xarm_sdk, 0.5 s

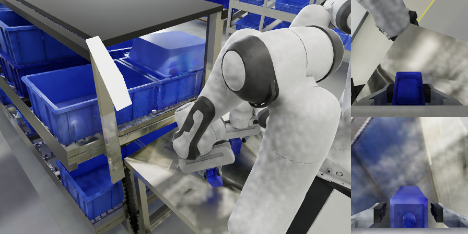R 323 -62 61, 0 0 -100, -50 -87 0, 72. L 260 172 89, -46 -9 -88, 68 60 -42, 41. Camera -106 695 843, 58 -54 -61, -68 -73 0
right.set_servo_cartesian([322.5, -61.8, 60.6, 180.0, 0.2, -29.9])
right.set_gripper_position(788)
left.set_servo_cartesian([259.7, 172.0, 89.1, -154.7, -12.5, 125.6])
left.set_gripper_position(442)

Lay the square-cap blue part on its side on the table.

right.set_servo_cartesian([322.5, -61.7, 60.6, 180.1, 0.1, -29.9])
right.set_gripper_position(786)
left.set_servo_cartesian([272.7, 192.2, 82.9, -148.9, 6.5, 107.4])
left.set_gripper_position(0)
